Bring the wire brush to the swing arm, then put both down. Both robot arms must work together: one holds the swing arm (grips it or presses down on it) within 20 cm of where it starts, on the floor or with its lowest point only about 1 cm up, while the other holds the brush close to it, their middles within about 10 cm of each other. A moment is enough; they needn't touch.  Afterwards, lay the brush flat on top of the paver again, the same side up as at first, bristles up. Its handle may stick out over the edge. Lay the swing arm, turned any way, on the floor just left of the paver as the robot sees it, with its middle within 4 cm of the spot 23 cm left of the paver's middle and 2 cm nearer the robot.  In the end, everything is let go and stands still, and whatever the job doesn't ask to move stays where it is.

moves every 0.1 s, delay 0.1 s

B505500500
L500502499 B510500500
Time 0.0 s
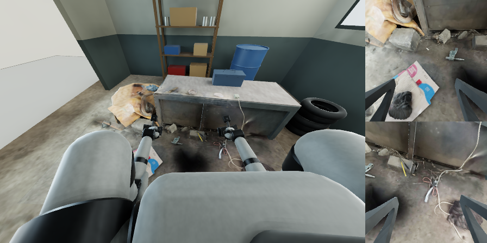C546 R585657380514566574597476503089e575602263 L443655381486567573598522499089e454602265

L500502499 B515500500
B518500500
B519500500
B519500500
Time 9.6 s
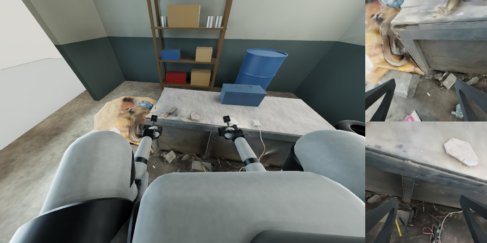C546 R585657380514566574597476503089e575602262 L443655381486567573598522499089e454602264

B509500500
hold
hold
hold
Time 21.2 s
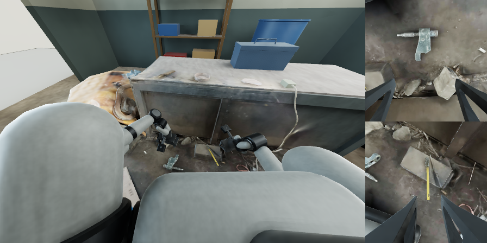C546 R564644336482586547593499538034e593598237 L475655341498600494404500526089e437572286

R499506499e500506502 L500505500e500505501
R499506500e500507502 L500505499e499505501
R498507499e500508502 L501505498e499506501
R499507499e500508502 L501506498e499506500
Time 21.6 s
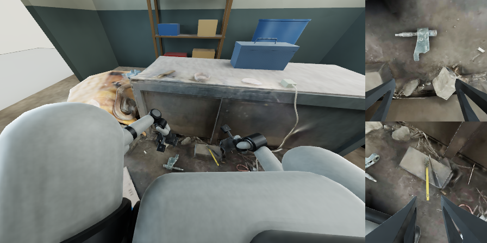C546 R563644336482586547593499538034e593598237 L476655341498600494404500527089e437571286

R499507499e500506501 L499505499e500505500
R499505499e500504502 L500503499e500504500
R499503499e500504502 L499502499e500503501
R499503499e500504502 L499503499e499503500
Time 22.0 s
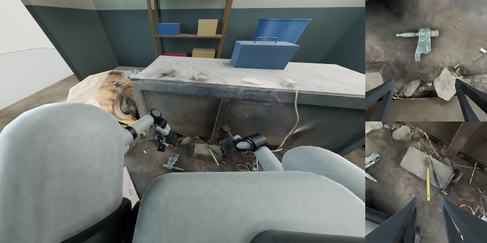C546 R563644336482586547593499538034e593598237 L475655341498600494404500526089e437572286

R499503499e500504502 L500503498e499503500
R499503499e500504502 L500503498e499503501
R499503500 L499502499
R499503500
R500503500
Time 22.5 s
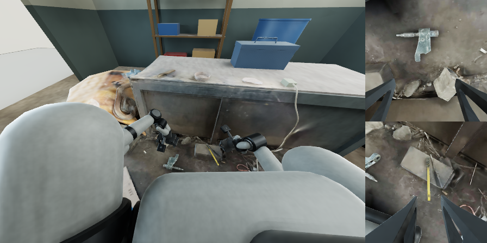C546 R563644336481586547593499538034e593599237 L475655341498600494404500526089e437572286

R501502500
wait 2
R500508500e501507501 L500508500e501508500
R500515500e501514501 L500515500e501515500
R501521499e501520501 L500521499e501521500
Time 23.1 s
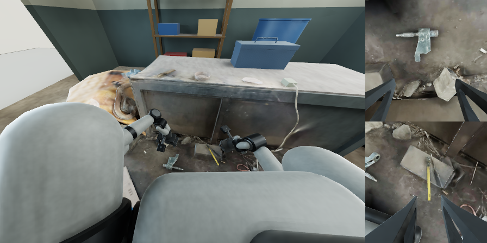C546 R563645336481587547593500538034e593599237 L475655341498600494404500526089e437572286

R500523499e501522500 L500523499e500522500
R500522500e501522501 L500523499e501523501
R500522500e501522501 L501523500e501522501
R500523499e501522500 L501523500e501522501
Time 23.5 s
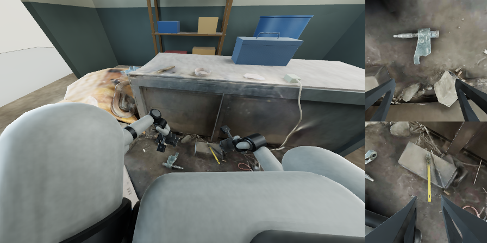C546 R563645335481587546593500538034e593599237 L475655341498600494404500526089e437572285

R501523499e501522500 L500522501e501522501
R501522499e501522500 L499522501e500522501
R501522500e501522501 L499522500e500522501
R500522500e501522501 L500522500e500522501
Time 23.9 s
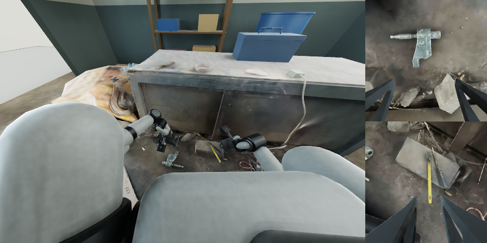C546 R563645335481587546593500538034e593598237 L475655341498600494404500526089e437572285

R501522500e501522500 L501522500e501522501
R501522499e501522500 L501522501e501522501
R501522500e501522500 L501522501e501522501
R500522500e501522501 L501522501e501522501
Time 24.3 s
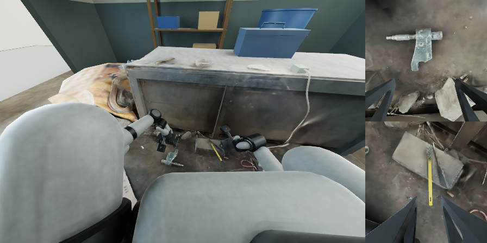C546 R563645335481587546593500538034e593598237 L475655341498600494404500526089e437572285

R501522500e501522501 L500522500e500522501
R501522499e501522500 L500522500e500522500
R501522500e501521501 L501522500e501522501
R500521500e501521501 L500522501e501522501
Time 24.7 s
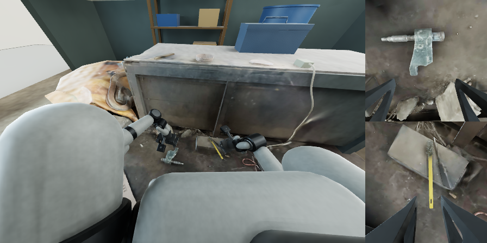C546 R563645335481587546593500538034e593598237 L475655341498600494404500526089e437572285

R501515500e501515501 L500515501e501515501
R501510499e501510500 L500510500e500510501
R501506499e501505500 L499506500e500505501
R500504500e501505501 L500505500e500504501
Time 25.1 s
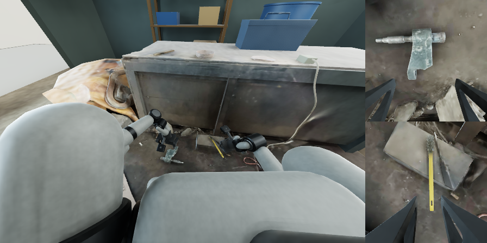C546 R563645335481587546593500538034e593599237 L474655341497600494404499526089e437572285

R500504501e501505502 L501504500e500505501
R499504500e501506502 L502504499e499505501
R499503500e502507501 L502504499e499505501
R500504500e501507501 L502505499e500505501
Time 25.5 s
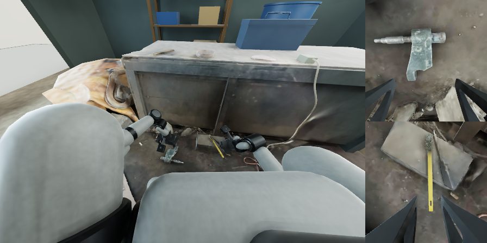C546 R563645335481587546593500538034e593598237 L475656340498600493404500527089e437572285

R500503501e501505501 L500503502e500504501
R500502501e501504501 L501503501e500503501
R501501501e502505501 L500503502e499503501
R500502500e502506501 L500504501e499504501
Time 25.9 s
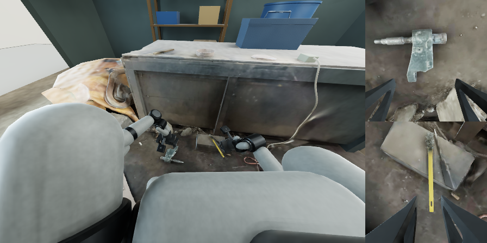C546 R564645336482587546593499538034e593599237 L474656341497600494404499527089e437573285

R499503500e502507502 L501504500e499505501
R500504501e501507501 L501504500e499505501
R501503501e501505501 L500503501e500504501
Re501503501 L501502501e500502501
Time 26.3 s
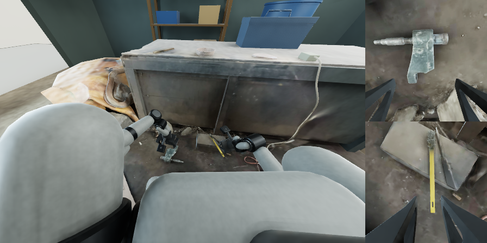C546 R563645335481587546593500538034e593598237 L475656340498600493404500527089e437573285

Re501503501 Le500502501
Re502503501 Le499501501
Re502503501 Le499501501
Re502503501 Le499501501
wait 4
R502504500 L500505499
R503508499499499500500 L500510497501499499500
R505518497 L502521492503499498500
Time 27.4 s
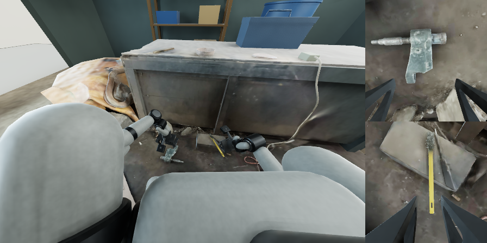C546 R564646336481586547592499538034e593598237 L474657341497600494404498526089e437574284

R508527495 L505530488504499497500e496513487
R506532494 L502536487e500511490
R504531494e506496498 L500532491501500499500
R503526496e506496500 L500527495
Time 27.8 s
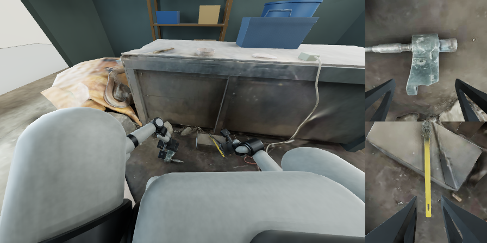C546 R565656335480587546592500539034e595597236 L474669337498600499403498526089e437578281

R504520497 L506521496
R502516499 L504518498
R500513499 L503515498
R501511500 L504513498
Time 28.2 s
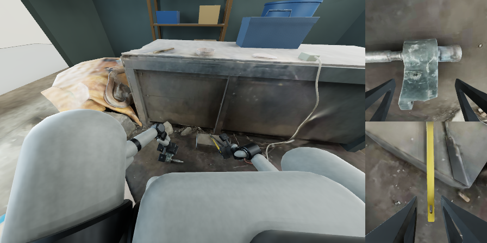C546 R566663333480587545592501539034e595597236 L474675337499600500403499526089e440581281

R501508501 L504511497
R500508501 L503510498
R499508501 L503510498
R499508501 L503510498
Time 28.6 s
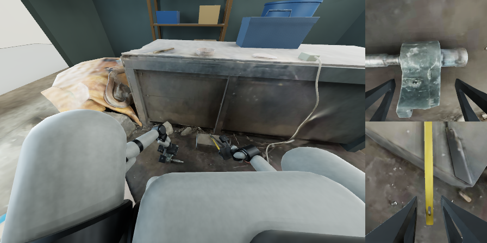C546 R566666333481587545592501539034e595597236 L475679337499600500403499526089e442582281

R500507501 L503509498
R500505501 L503506497
R500502501 L503504497
L503503498
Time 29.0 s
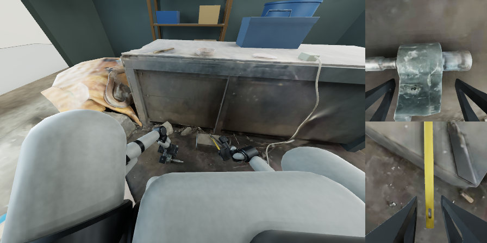C546 R566667333481587545592500538034e595597236 L475680337499600500403499526089e443582282

L503503498
L503502498
L502503498
L502502498
L502502499
R500502500
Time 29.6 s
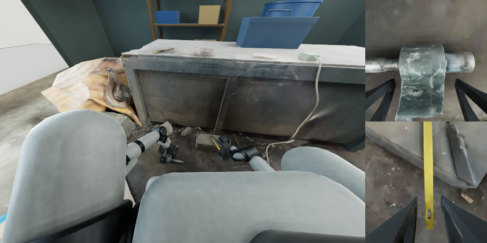C546 R566667334481587545592500538034e595597236 L475680337500600499403500526089e443582282

hold
hold
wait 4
R499501500500500501466 L500501500501500500460
R499501500500500501466 L500501500501500500460
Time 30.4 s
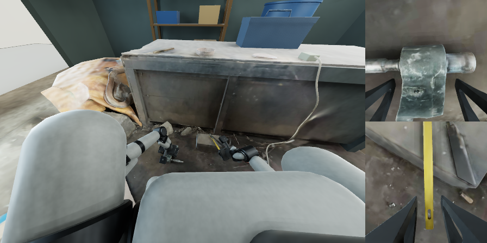C546 R566667334481587545592501538014e595597236 L476680337500600500403500526065e443582281

R500501500500500500480 L499501500500500500460
R501501500500500500490 L498500501500500501460
R501501500500500500490 L499500501500500501460
R500501499500500500490 L499500501500500500460
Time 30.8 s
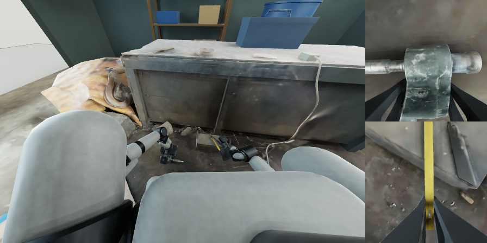C546 R566667334481587545592501539009e595597236 L476680336500600500403500526056e443583281

R500499499 L498500502
R500495500
R494489500500499500491
R488482501501498500491
R475485501502495501491
R467490501502493500491
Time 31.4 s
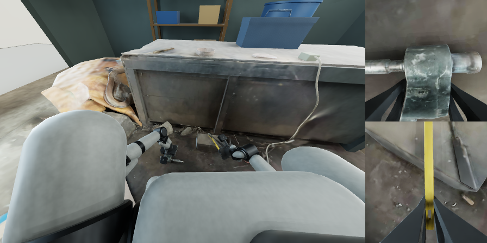C546 R561662334478586545591502541009e595597237 L476680336500600500403501526056e443583281

R470494500502493500491
R474493505503494500491
R470495506504493500491 Le498496503
R465498503503492501491 Le498495503
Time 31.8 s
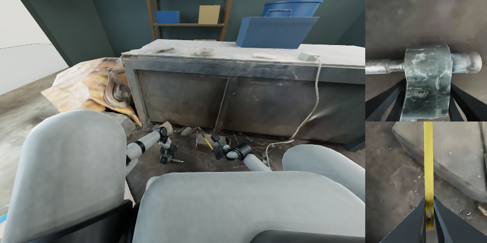C546 R547660333472585544586502551009e594597239 L476680336500600499403500526056e443582282

R468500504503493501491
R468500505503492501491
R467499504503492502491e497500516
R468503505503493501491
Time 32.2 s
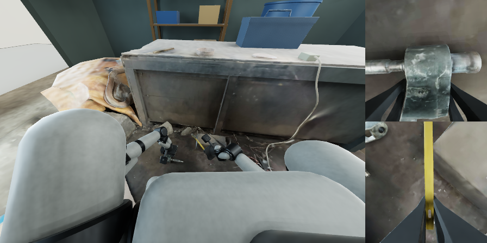C546 R534661333465583543579502561009e591598244 L476680336500600499403500526056e443581282

R468509505503493501491
R467510504503492501491
R468512504502493501491
R468514505502494502491
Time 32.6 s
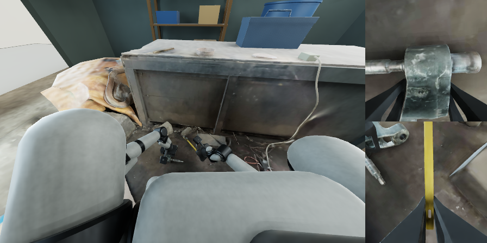C546 R521665334460582542573501568009e587599249 L476680336500600499403500526056e443581282

R467515504502494502491
R476511502501495501491
R480508503501497501491
R482508505
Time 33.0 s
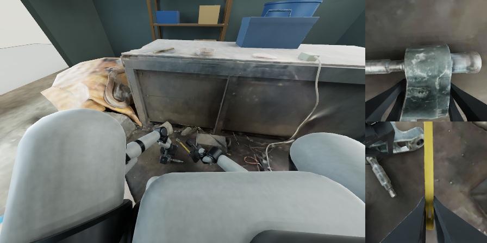C546 R511671335456580540568501573009e581601253 L476680336500600499403500526056e443581282

R480509501501498501491
R483507501
R488505502
R490504503
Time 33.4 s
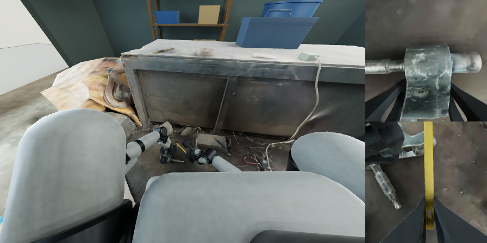C546 R506674335455580540567501574009e577602255 L476680336500600499403500526056e443581282

R492502501
R494503501
R494503502 Le499497502
R492504501 Le499496503
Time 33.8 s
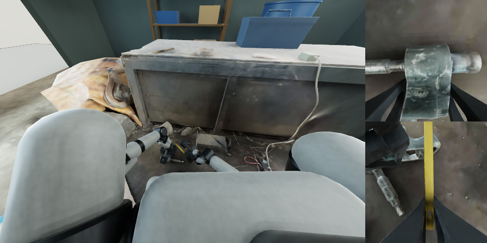C546 R503675335454580539567502574009e575603255 L476680337500600500403500526056e443581283

R491503501
R494502501 L501502499
R497501502 L500502499
L501502499
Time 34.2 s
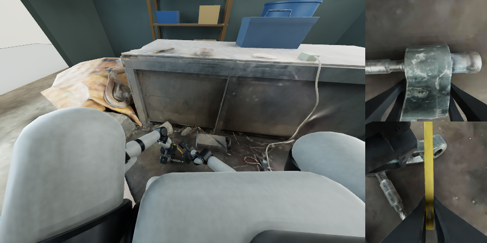C546 R501676335454580539567502574009e573604256 L476680337500600500403500526056e443580283

L501502499
L500502499
hold
hold
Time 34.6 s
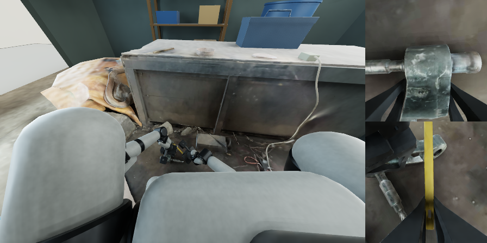C546 R501676335454580539567502574009e573604256 L476680337500600499403500526056e443580283

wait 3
R502499500
R505498500
R512495499
R519492500 L500501500
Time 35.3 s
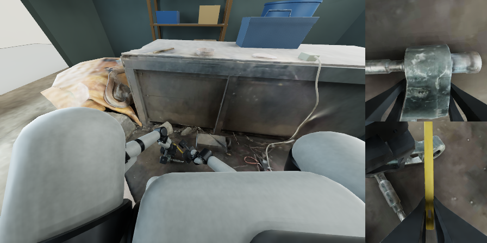C546 R503674335454579541567500575009e576603255 L476680337500600500403500526056e443580283

R525490501499501500491 L500499500
R531490502498503498491 L500498500
R531489500498504498491 L501494499
R529489499498505498491 L502491500500500500490
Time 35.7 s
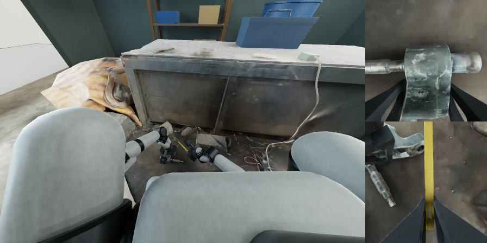C546 R512669337456580541569500573009e581601254 L475680336500600499403500525056e442580283

R530490499498506498491 L506488503500496500490
R530492497497507498491 L508488505500492500490
R530491497496506498491 L512489509500487499490
R529490498497506498491 L514493510500484499490
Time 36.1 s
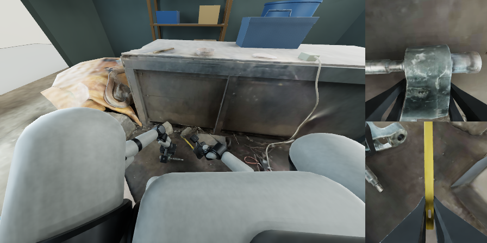C546 R523664338462582543575500566009e586600251 L476676338498600499401499513056e441580282

R529490499498506498491 L515497511500482499490
R529492497497506498491 L519498511500481498490
R529495497496506498491 L519499510500480498490
R529497498497506498491 L517499510500481498490
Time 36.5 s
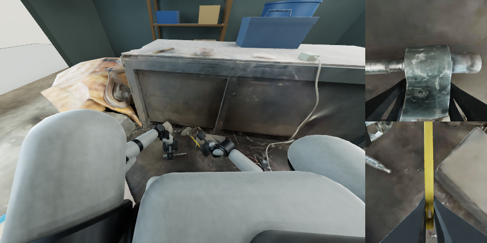C546 R534660339468584544580500560009e590598249 L480676342498600499401498485056e442582281

R528500498497506498491 L518498511500481498490
R528502497497506498491 L520496513500481498490
R528502497497506499491 L522496513501482498490
R527501498497506499491 L522496513501482498490
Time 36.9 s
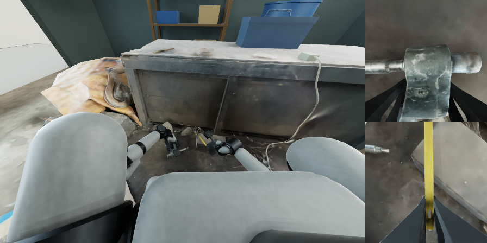C546 R545659340473586544585500552009e592598247 L484677347497600499409497458056e445586280

R527502497497506498491 L521497512500481498490
R525502497497505499491 L520496512500482498490
R516502497498503499491 L516496508501489497490
R514503497498502499491 L517496508501490497490
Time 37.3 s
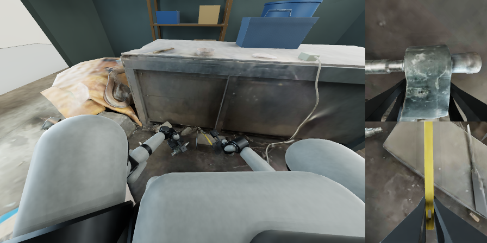C546 R555659340479587544589498546009e593597245 L488677351497600499422497437056e450589279

R513504497 L515497509501488498490
R514504497498502500491 L514496509501490498490
R509505497 L513498507500492498490
R506507496 L510499507500492499490
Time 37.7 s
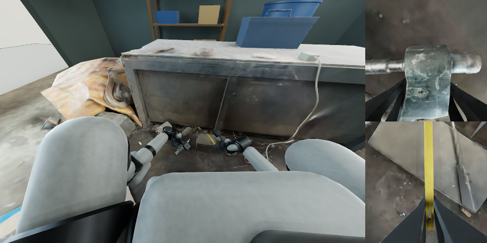C546 R558659341480587544590498544009e594597245 L491677353499600499433498426056e453591279

R504509495 L509500506501495499490e506500504
R503507497 L508501504
R502507497 L505501504
R501507497 L505499505
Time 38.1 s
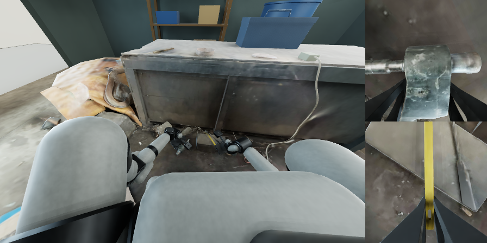C546 R559661340480588544590499544009e594597245 L491679353498600497437497422056e455591280

R500508497 L507498507
R499508497 L507498507502501498490
R499507497 L506499507
R499506498 L505499507
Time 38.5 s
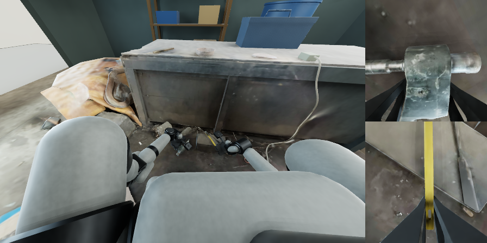C546 R560663340480588543590499544009e594597245 L492680353499600498438497422056e455591280

R499505498 L506498506
R498504497 L505498504
R498503498 L505498504
R499503498 L505498504
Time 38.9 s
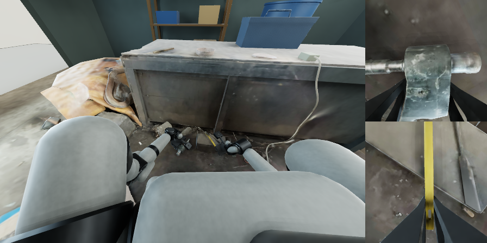C546 R560664340480588543590499544009e594597245 L492680354499600498438498422056e456591280

R499503498 L505498504
R499502498 L505498503
R499502498 L504499502
R500502498 L503499502
R500502499 L503499502
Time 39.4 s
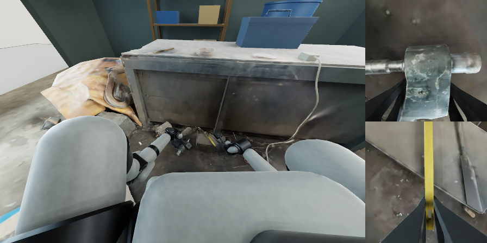C546 R559664339480588543590500544009e594597245 L493680354499600499437499423056e456591280

hold
hold
hold
R500501500500500500520 L500500501500500500524
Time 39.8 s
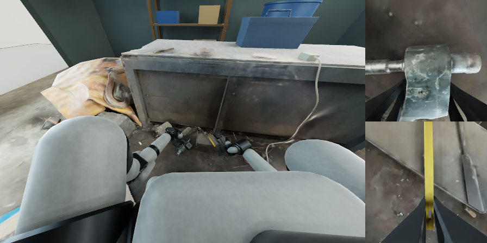C546 R559664339479588543590500544009e594597244 L493680354499600499437499423056e456591281

R500501500500500500520 L500500501500500500524
R501501500500500500516 L500501500500500500522
L499503497499501500505
L498504496
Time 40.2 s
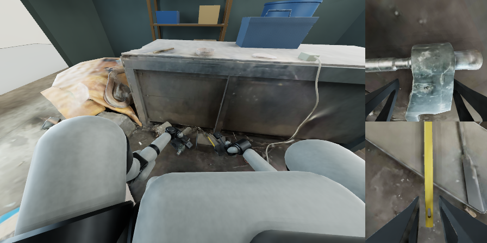C546 R559664339479588543590500544027e594597244 L494679355500600500436500423078e456591281

L498504497
L499503498
R500495499 L499496497
R501489497 L500488497
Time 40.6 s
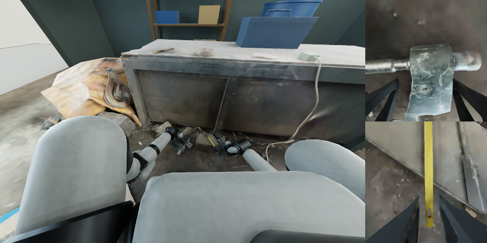C546 R559664339479588543590500544027e595597244 L494679355500600500436500423078e455591280

R504473494 L500470496
R506461491 L498458493
R505455490 L497453492
R506457488 L496454491
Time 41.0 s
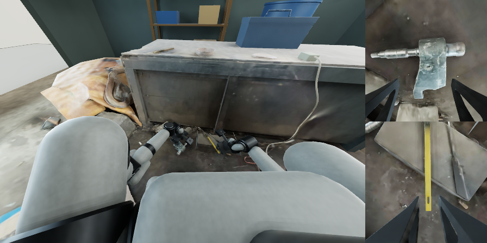C546 R561650337479588543590500544027e597595242 L495661355501600502436502423078e449589278

R503470490 L497469491e478485502
R502482493e510493499 L498481493e482482506
R501494495e509494501 L495493497
R503497499 L496495502
